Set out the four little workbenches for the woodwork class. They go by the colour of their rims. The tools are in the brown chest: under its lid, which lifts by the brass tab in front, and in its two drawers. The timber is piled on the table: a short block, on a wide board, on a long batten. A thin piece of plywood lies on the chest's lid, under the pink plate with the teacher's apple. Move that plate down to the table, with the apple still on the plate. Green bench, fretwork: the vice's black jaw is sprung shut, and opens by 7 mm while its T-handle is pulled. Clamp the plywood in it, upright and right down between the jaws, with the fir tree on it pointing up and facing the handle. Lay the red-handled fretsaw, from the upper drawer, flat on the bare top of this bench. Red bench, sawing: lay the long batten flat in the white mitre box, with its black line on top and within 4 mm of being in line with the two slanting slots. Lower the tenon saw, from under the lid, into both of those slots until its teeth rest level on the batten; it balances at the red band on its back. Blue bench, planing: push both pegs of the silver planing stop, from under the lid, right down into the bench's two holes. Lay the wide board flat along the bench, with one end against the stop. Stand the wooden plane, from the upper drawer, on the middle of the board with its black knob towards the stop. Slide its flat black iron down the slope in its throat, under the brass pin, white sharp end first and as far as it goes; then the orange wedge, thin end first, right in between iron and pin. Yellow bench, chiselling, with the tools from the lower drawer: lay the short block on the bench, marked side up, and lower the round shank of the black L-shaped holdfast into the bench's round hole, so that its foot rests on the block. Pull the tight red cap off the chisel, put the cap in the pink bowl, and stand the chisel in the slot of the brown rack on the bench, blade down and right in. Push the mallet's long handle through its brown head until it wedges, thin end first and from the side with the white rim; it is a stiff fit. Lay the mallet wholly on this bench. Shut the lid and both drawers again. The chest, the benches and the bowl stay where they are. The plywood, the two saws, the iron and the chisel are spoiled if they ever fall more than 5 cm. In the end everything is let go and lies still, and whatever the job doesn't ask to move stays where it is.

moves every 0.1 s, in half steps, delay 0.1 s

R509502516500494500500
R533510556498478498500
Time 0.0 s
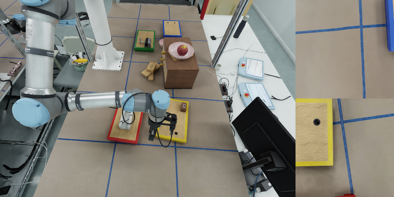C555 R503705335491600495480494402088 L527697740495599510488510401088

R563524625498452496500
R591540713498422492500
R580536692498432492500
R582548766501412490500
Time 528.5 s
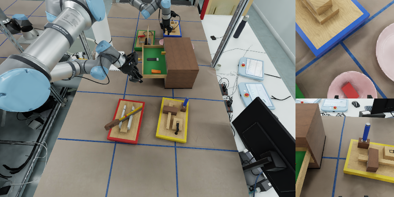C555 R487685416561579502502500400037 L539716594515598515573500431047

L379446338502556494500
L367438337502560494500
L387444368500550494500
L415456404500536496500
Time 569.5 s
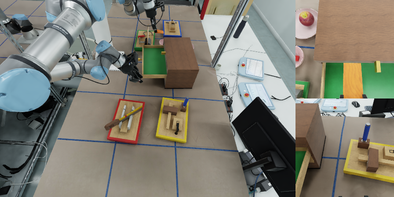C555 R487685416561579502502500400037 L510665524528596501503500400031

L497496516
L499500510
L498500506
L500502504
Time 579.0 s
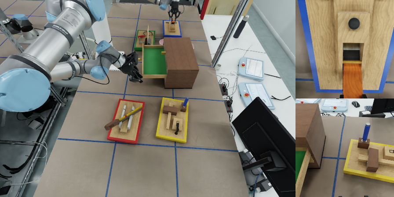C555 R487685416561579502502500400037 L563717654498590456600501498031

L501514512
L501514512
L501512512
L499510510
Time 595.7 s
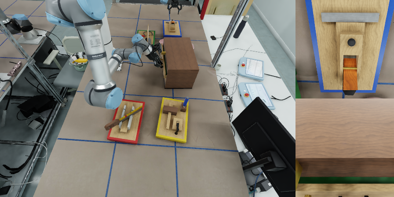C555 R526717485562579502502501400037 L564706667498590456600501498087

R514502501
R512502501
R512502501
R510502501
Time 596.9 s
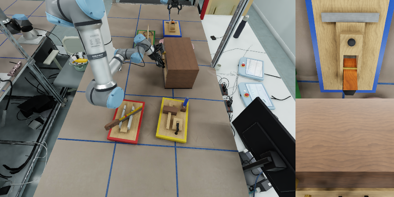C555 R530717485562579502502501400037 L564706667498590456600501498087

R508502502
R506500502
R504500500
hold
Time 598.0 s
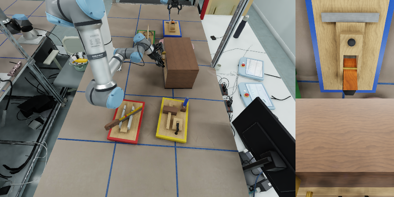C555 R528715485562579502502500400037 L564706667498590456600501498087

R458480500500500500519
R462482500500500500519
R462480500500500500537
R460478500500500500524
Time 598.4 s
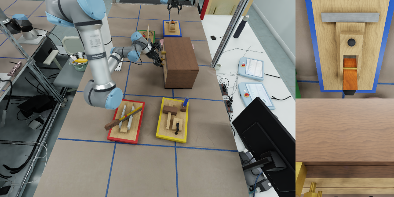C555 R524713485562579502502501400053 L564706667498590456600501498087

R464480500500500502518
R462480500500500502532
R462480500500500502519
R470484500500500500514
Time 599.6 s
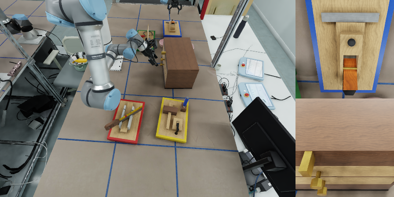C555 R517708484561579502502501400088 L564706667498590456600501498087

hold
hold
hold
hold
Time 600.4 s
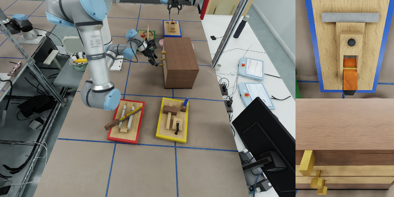C555 R516709484561579502502501400088 L564706667498590456600501498087

hold
hold
hold
hold
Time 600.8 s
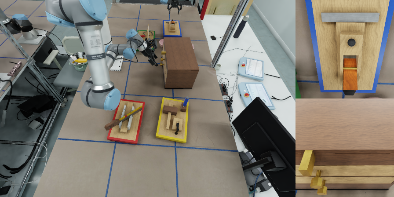C555 R516709484561579502502501400088 L564706667498590456600501498087

done
